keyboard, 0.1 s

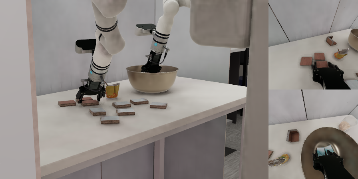R 58 274 1503, -24 92 32, 79 -1 61, 52. L -159 302 1280, -26 71 65, 93 0 37, 61. Camera 326, 0 21 98, 100 0 0

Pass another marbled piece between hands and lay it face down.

R> f3 x1 L> d8 r12 i4 q2 l3
